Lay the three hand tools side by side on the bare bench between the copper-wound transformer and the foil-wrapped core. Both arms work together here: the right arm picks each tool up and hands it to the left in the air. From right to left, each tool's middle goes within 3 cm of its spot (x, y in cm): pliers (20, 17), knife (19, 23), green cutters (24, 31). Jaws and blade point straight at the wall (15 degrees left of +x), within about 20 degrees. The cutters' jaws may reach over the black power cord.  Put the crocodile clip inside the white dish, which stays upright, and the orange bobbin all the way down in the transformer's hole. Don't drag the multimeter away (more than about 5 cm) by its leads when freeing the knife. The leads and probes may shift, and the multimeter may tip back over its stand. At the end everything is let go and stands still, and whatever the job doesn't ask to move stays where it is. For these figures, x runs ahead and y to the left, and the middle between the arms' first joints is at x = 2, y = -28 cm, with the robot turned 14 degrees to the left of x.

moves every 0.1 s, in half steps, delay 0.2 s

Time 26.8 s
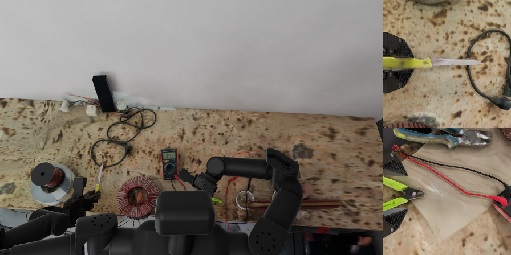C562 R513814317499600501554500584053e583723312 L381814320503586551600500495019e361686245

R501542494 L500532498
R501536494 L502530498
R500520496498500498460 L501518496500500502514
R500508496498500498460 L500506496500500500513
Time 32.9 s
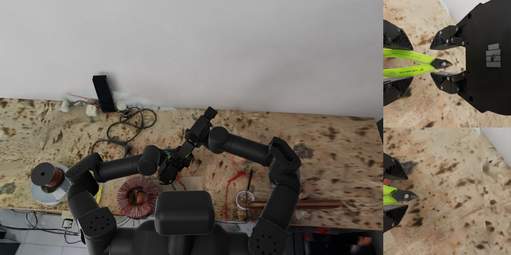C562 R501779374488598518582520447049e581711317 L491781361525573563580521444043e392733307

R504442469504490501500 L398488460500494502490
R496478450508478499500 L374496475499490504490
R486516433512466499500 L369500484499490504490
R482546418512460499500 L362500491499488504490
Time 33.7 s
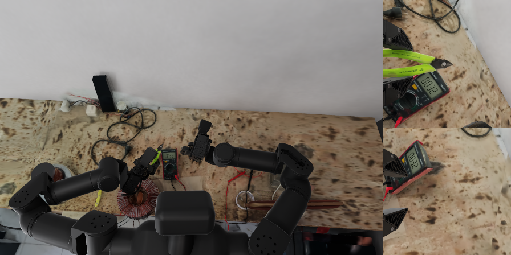C562 R496781351479594526596525486061e590713312 L443780353515575564586522454043e364708276

R481552414512460499507 L367516484498486502490
R481554412510458497500 L371528482496484500490
R481554414510460497500 L371536482494482499490
R481552414510462497500 L377544483493480495490e508432467
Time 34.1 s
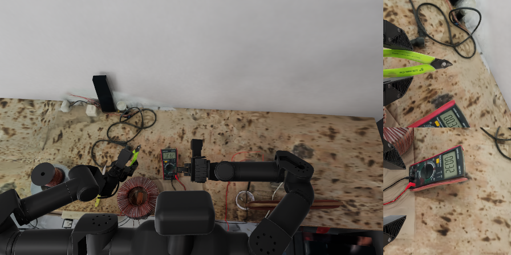C562 R492789337473592528596524513073e592716309 L421782351510575565589522461043e360693262

R483552411509462495500 L379550483495480493490e508446483
R482548416511464493500 L384562478493480493490
R482544418511466491500e475546497 L388566477493478491490
R482542420513468488500e469550498 L395566481495478489490
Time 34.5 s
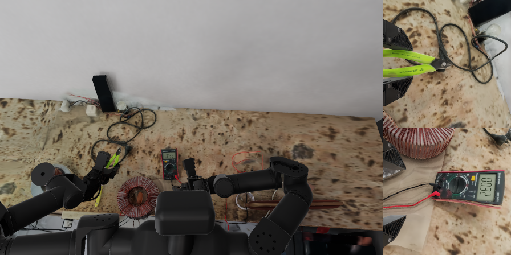C562 R488799320469590529589517543073e589723308 L396792348506577564595514474043e361684255

R480540422513470488500 L395568481495476489490
R481536426511472489500 L399570478495476489490
R484534431509474489500 L401566480495478489490
R488526449507480491500 L419554484495484491490
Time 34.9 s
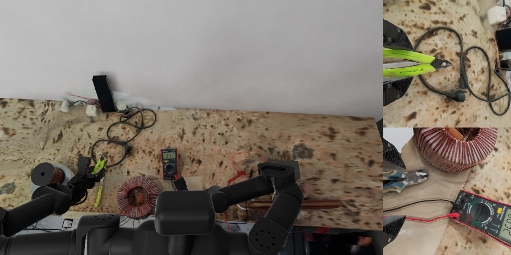C562 R485806308470590532580506559073e584729309 L378804346504578562599506487043e361686256

R492520465505486493500 L438540489497488492490
R496510484503494496500 L469520494500492496490
R499506492 L485508496
hold
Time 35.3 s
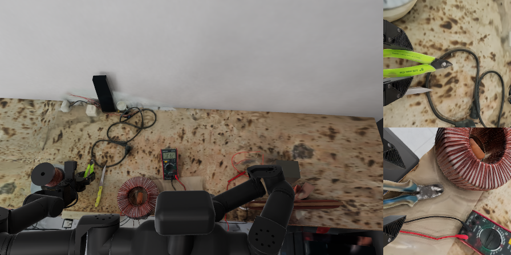C562 R483809300470590532574500567073e578733310 L366812343503579561600500496043e360689257

hold
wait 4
R507516493500498500500 L498512500
R516532486500496500500 L498524500
R525544477498496500500 L500532498498502500490
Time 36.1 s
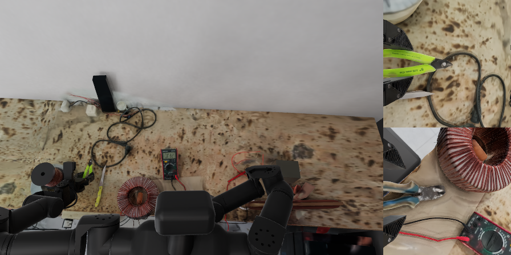C562 R483810300470590533574500568073e578734309 L366812344502579561600500497043e360691257

R525546475498496498500 L500532498
R523544477500496498500 L500528498
R520538479 L500526498
R514524486498498498460 L500514498498500500514
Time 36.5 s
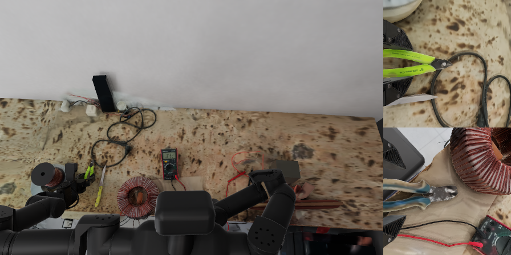C562 R486818296469589532571500570073e581736306 L366819343502580560600500496043e360695259

R505508493498498500460 L502504500498500500514
R500500502500500500460 L500498502500500500512
R500500504500500500460 L502498502502500500505
R500500504500500500460
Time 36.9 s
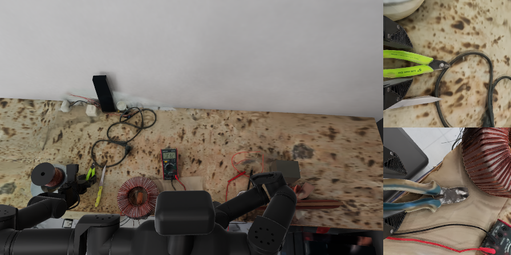C562 R488821294469590531570500571056e582737305 L365820343502580560600500496055e360696260

R500500504500500500460
R502500502
hold
R505488509 L500472500
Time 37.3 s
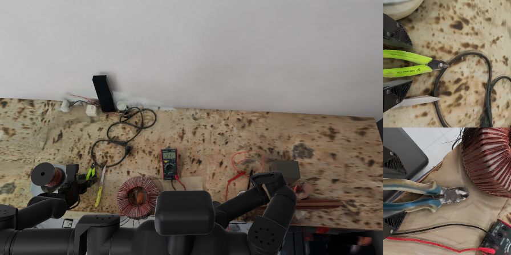C562 R489821295469590531570500571056e583736305 L366820343502580560600500496055e360694259

R508476519 L500444500
R507462527 L517416508500498498500
R506454530 L541404509500496496500
R506450535 L580412512501490494500
R505446540 L608428511501486492500
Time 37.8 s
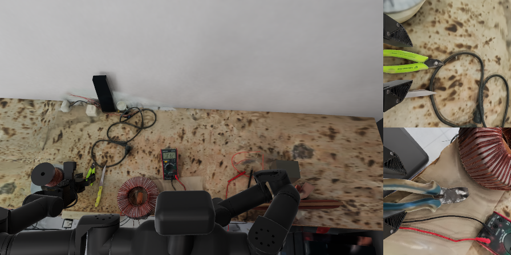C562 R491816299470590530571500571056e585731306 L369807343502581559600499498055e360687256

R504442546503498506490 L630440510499486488500
R500438550503498508490e534458496 L626440513499486488500e501492510
R503436554505498507490e534458494 L629442516500486486500e498506520
R501434556505498507490 L633448514498484484500
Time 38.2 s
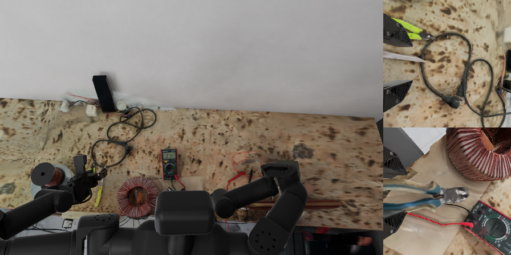C562 R493805308467590530570501572056e591722307 L394793344499582558599492512055e361684255

R504438562509498505490 L635452516496482482523
R505442570512496503490 L636450524496482480523
R507452574518494500490 L635454530493482479518
R508458584524494499490e511478495 L635456534493480477506
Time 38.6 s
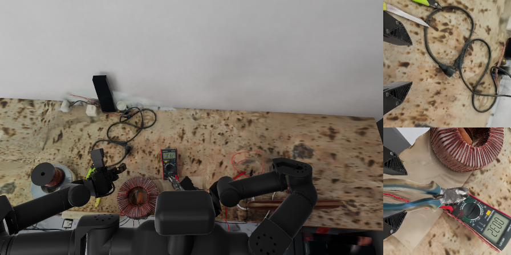C562 R494794319465587534568499573056e596714307 L419785347500585553595483527074e361695264

R511468587526494497490e509490495 L636458538493478475500
R511474589528494495490 L637462536493478473500
R513478587528492495490 L633464536493478473500
R513476587530492494490 L631466534491476473500e590624594
